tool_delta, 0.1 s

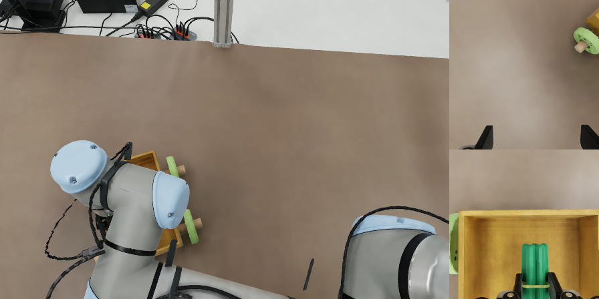R -174 703 106, 4 99 -13, -94 0 -34, 29. L -512 500 165, 0 100 0, 90 0 -43, 87. Camera 834, 4 92 39, 100 -4 0

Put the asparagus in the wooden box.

R497497527500500500473 L500500500500500500501
